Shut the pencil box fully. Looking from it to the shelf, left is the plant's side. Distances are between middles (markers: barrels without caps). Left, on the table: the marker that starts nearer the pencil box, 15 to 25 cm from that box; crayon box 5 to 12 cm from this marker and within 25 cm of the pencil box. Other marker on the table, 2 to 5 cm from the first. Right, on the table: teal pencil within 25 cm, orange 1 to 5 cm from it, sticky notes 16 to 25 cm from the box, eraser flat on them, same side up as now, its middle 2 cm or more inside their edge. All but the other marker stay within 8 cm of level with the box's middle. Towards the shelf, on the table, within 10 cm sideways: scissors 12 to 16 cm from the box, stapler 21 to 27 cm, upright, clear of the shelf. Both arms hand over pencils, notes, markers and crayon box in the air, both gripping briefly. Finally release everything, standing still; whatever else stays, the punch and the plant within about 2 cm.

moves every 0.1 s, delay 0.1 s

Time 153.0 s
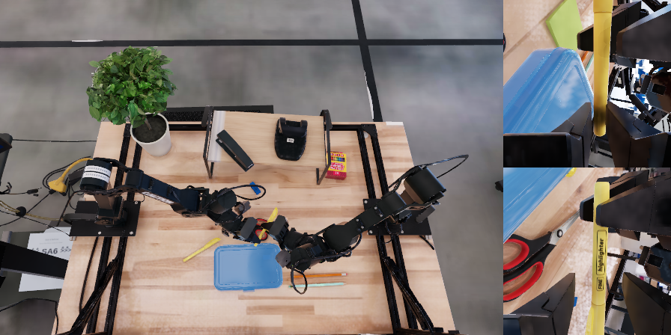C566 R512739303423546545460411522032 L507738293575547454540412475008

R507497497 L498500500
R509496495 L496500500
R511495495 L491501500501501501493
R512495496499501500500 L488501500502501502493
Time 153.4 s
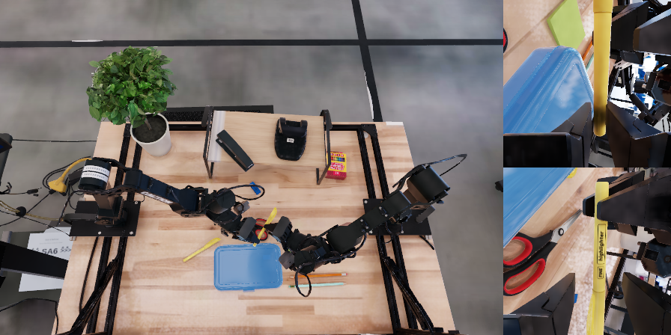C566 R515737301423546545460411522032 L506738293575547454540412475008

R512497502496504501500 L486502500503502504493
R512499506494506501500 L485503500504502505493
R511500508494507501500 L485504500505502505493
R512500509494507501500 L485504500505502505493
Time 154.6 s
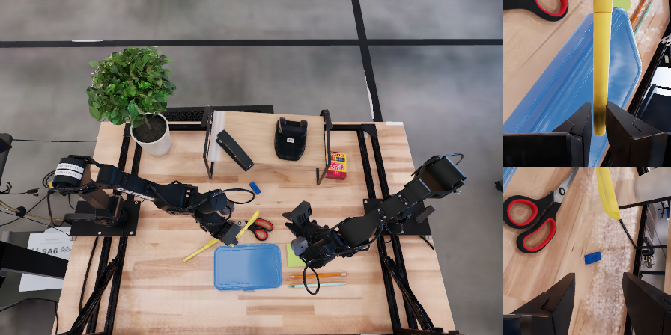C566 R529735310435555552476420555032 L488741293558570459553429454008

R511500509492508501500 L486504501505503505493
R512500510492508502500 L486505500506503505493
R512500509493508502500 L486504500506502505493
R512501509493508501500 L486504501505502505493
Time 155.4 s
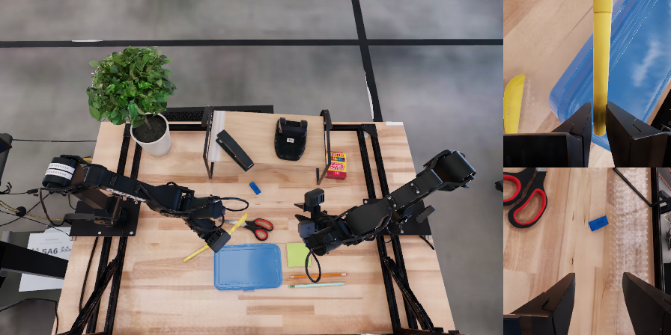C566 R537735317444564553493433574032 L478744293545582465558444441008

R511500509492508502500 L486506501505502505493
R511501509492508502500 L486506500506502505493
R512502509492508501500 L486506500506503505493
R512500509492508501500 L487505501505503505493
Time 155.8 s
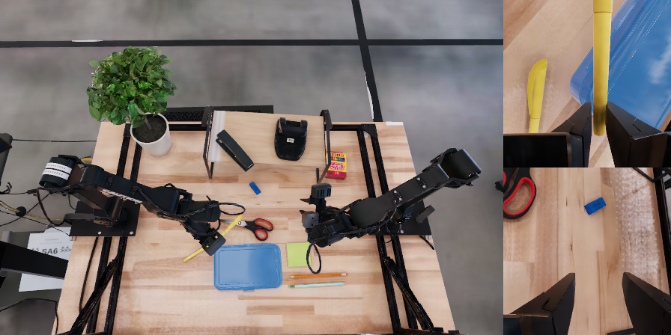C566 R541735321449568552503441581032 L472746293538588470560452436008

R512500510492508501500 L486506500505503506493
R512501510492509501500 L486506500505502505493
R512501510492509501500 L487506500505502505493
R512501509492508501500 L486507500505503506493
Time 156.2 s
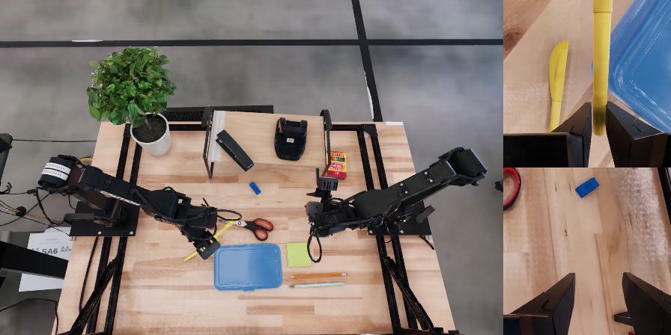C566 R546735325454573550515451586032 L467748293530592475560461430008

R512501510492508501500 L487507501506503506493
R511501509492508501500 L487507500505503505493
R511501509492509502488 L487507500505502505493
R511501509492509502488 L486508500505502505493
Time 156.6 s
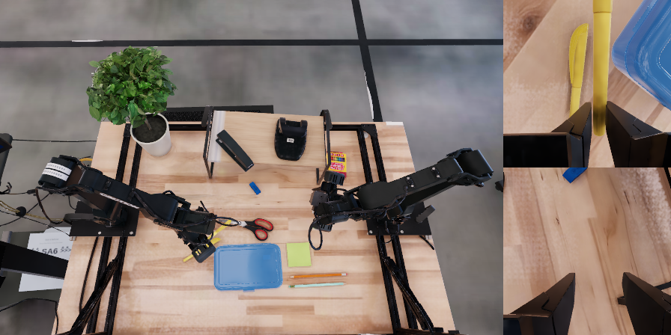C566 R551735329458578546525461588030 L462750293522595480560470426008

R512501510492508501492 L486508500505502505493
R512501510492508501500 L486508500505503505493
R511501509492508501500 L487508500505503506493
R511501509492509501500 L487508500505502506493
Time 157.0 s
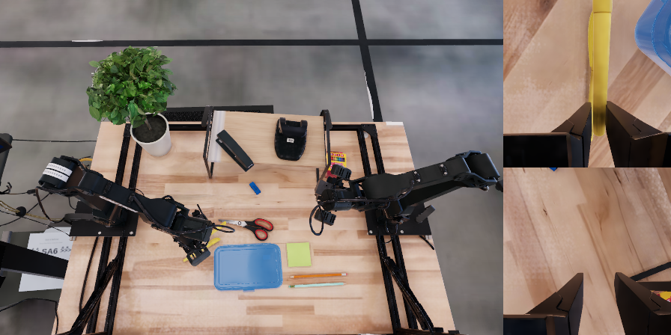C566 R555735333461582543537471588021 L456753293515598486559480422008

R511501509492509501500 L487508500505502505493
R511501510492508501500 L488508500505502505493
R511501510492508502500 L487508500505503505493
R511501510492508502500 L487509500505503505493
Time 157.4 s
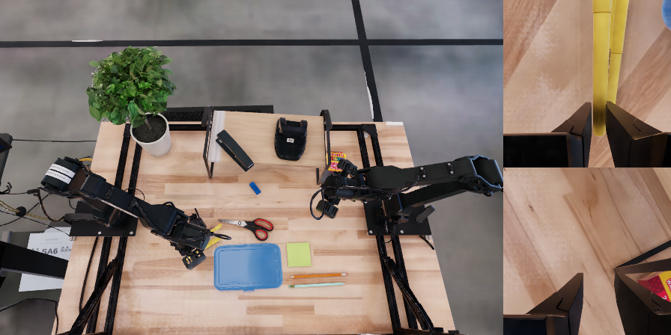C566 R559735338465586538548482586021 L452756293508599493557489419008

R511502509492508501500 L488509500504502505493
R510502509492508501500 L489509500504502505493
R510501510492509501500 L490510500504502504493
R511501510492509501500 L493511500503501503493
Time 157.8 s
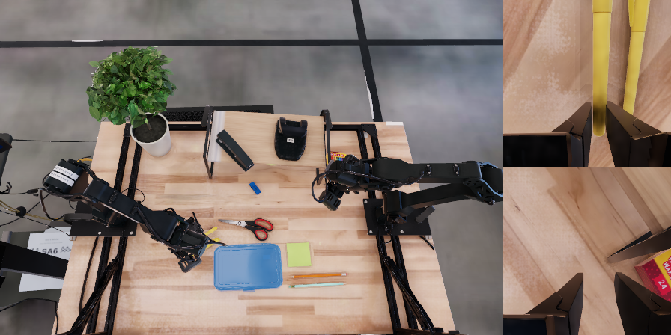C566 R564736342467589531560494580021 L447760292501600499554499416008

R510501510492508501500 L495510500
R509502510492508502500 L497509500501500501493
R509501510493508502500 L499507500
R510502510493508501500 L500505500
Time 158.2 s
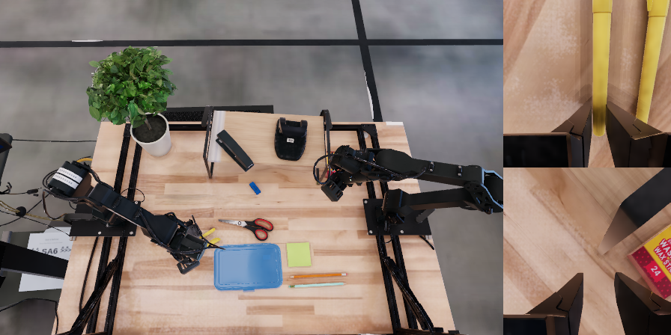C566 R568736346469591526568503573021 L445763292499600501554501416008

R510502511492508501500 L500503500
R510502511492508501500
R509501510492508501500 L499501500500500501519
R509502510492508501500 L499501500500500500519
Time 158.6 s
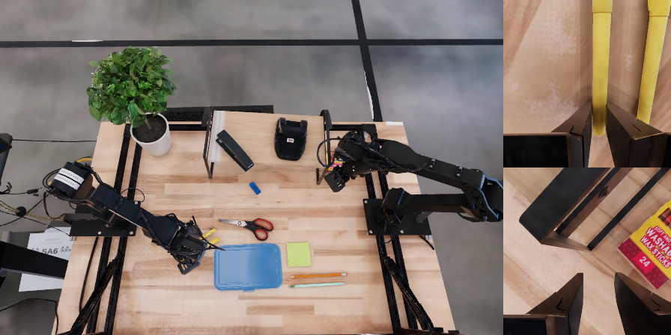C566 R572737350470593520576511564021 L446764292499600501554501416009

R508502511492508502500 L499500500500500500515
R508503511492508502500
R508502511493507501500 L500499500
R508503511493507501500 L500496500
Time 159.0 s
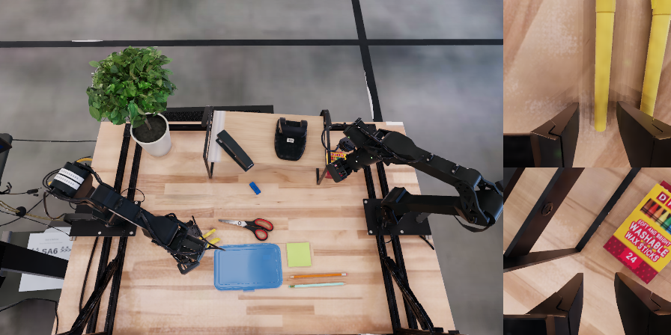C566 R575738355470594514583519553021 L445764292499600501554501416025

R508503511493508501500 L500493500
R508503511493508502500 L500490500
R508503512493508501500 L500489500
R507503511493507501500 L500489500
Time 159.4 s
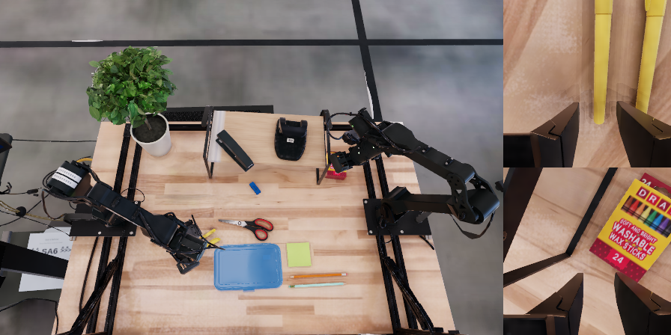C566 R579739360469595508587525542021 L445761292499600501554501416025

R507503511493506501500 L500493500
R506504512493507502500 L500496500
R506504511493507501500 L500497500
R506504511493506501500 L500498500
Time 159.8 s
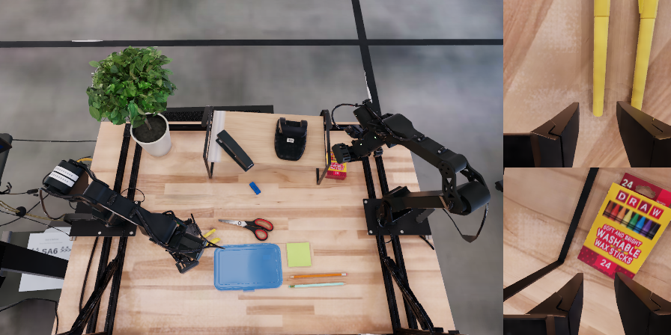C566 R582740364468595502590530530021 L445758292499600501554501416025

R506504512494506501500
R506504513494507501500
R506504512494506501500
R505505512494506501500
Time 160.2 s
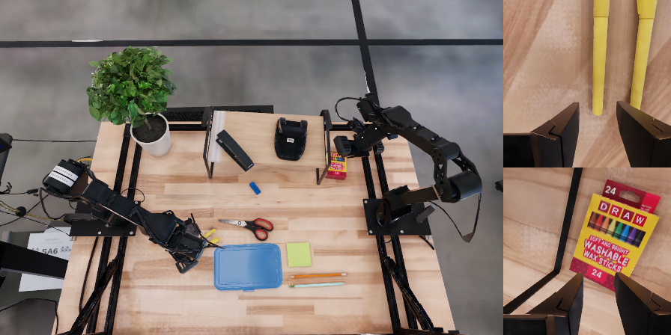C566 R584742369467594496592533519021 L445758292499600501554501416025

R504505513494506501500
R504505513495506501500
R504505513495506501500
R504505511495505501500
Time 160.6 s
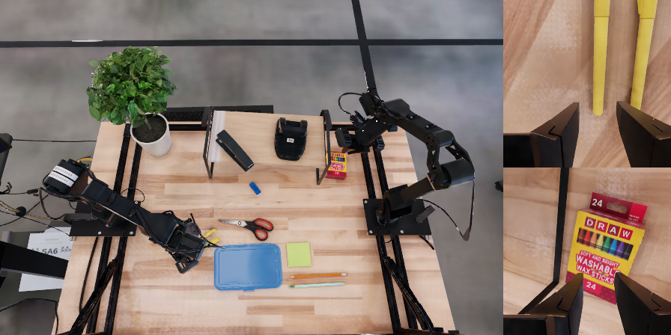C566 R586744374465593492593536509021 L445758292499600501554501416025

R503505511496504501500
R503505510496504501500
R502505510496503501500
R501504509497503501500
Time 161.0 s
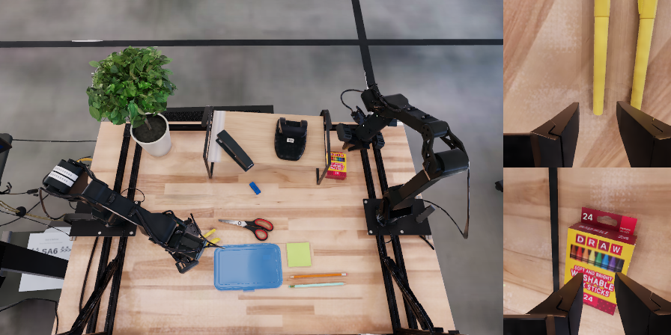C566 R587746379463592489593537502021 L445758292499600501554501416025

R502504507498503500500
R501503506498502500500
R501503506498502500500
R501503507498502500500
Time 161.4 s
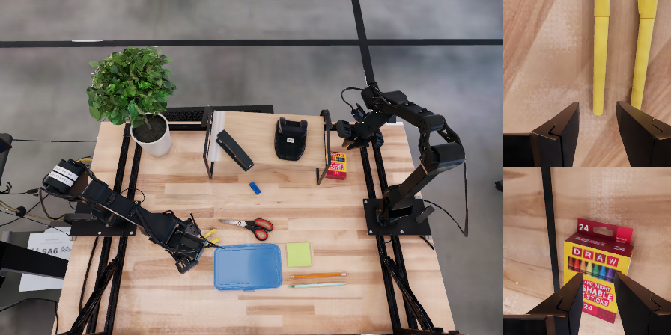C566 R588748382462592487593538497021 L445758292499600501554501416025

R501503505
R501502504498502501500
R501502504
R500502504
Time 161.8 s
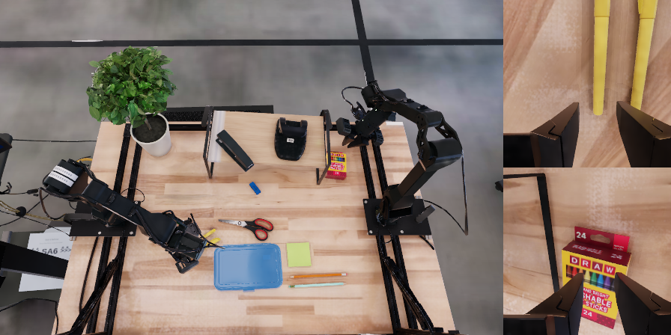C566 R588749384461591486592538494021 L445758292499600501554501416025

R500502503499501500500
R501501503
R501502503499502500500
R500502504
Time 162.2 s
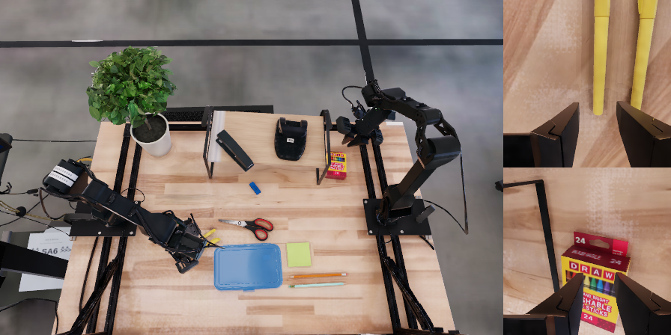C566 R589750385461591486592538492021 L445758292499600501554501416025

R500502503498501500500
R500501504
R500501503
R501502503499501500500
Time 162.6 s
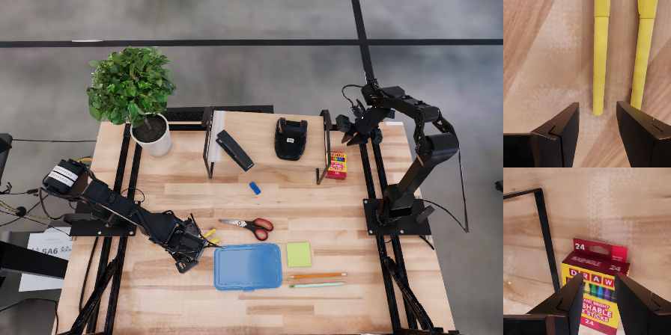C566 R589750387461591485592538490021 L445758292499600501554501416025

R500502503
R500501502
hold
hold
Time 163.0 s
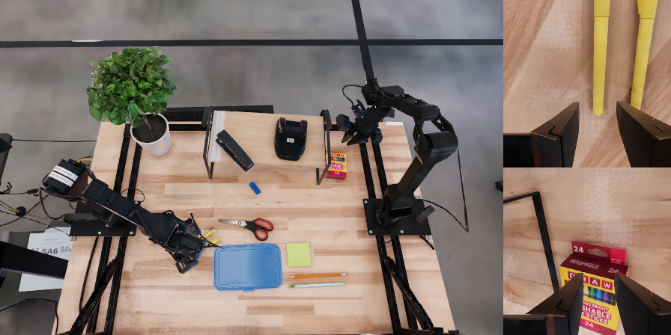C566 R589751387461591484592538489021 L445758292499600501554501416025

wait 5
R499501500
R497501500499498501500
R497501500499497501500
R497501499500497500500
R498500499
hold
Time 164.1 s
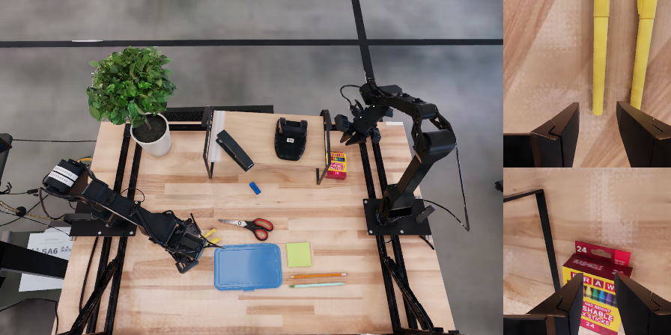C566 R587751387461590482592539492021 L445758292499600501554501416025

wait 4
R499502500
R499504499
R496508498
R495513497
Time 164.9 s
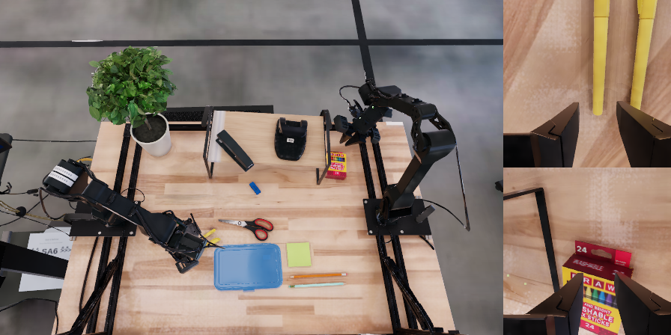C566 R587752387461590483592539493021 L445758292499600501554501416025

R494514497
R494514497
R494514497
R494513497
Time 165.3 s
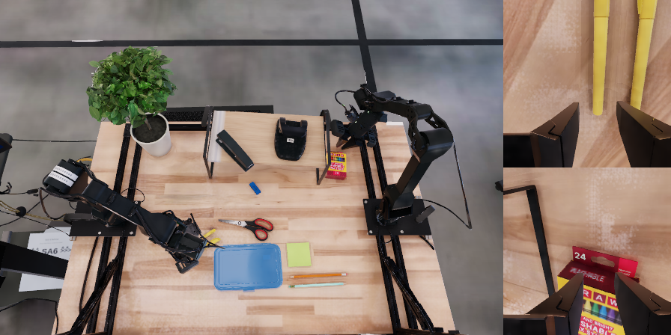C566 R585757386461590483592539493021 L445758292499600501554501416025

R496510497
R496508496
R496506496
R497505493
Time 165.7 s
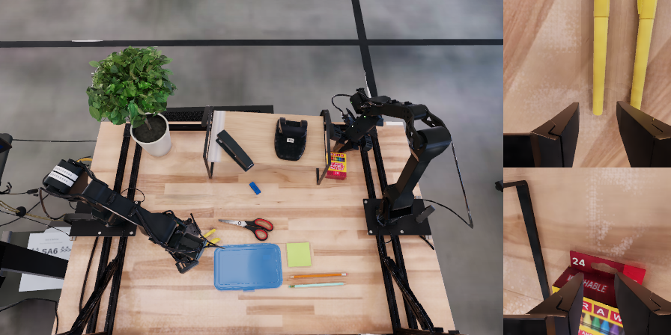C566 R583761385461590483592539493021 L445758292499600501554501416025

R498504491
R499502488
R499500486
R500500484
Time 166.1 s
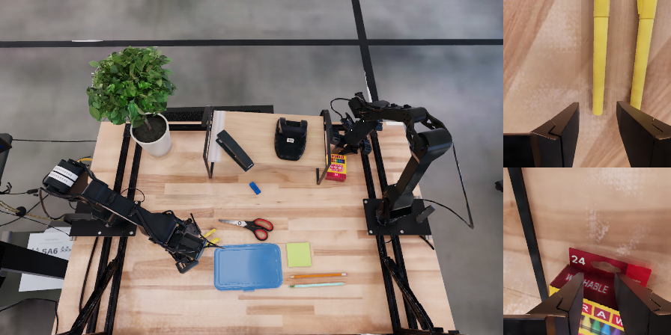C566 R583762381461590483592538493021 L445758292499600501554501416025

R500501485
R500501484
R500501485
R500501486
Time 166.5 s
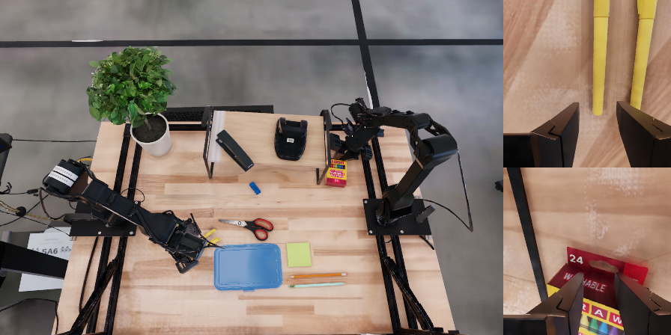C566 R583762374461590483592538493021 L445758292499600501554501416025

R500500487
R499500485
R500500488
R500500492
